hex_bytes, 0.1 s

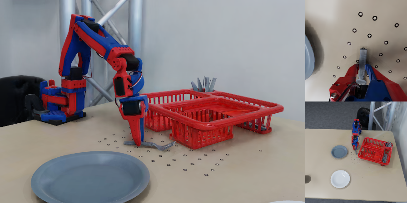R -18 205 510, 18 97 -16, 21 12 97, 10. Camera 219, 1 23 97, 100 -5 0

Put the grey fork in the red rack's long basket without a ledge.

8467AF7467C98A3877FFF
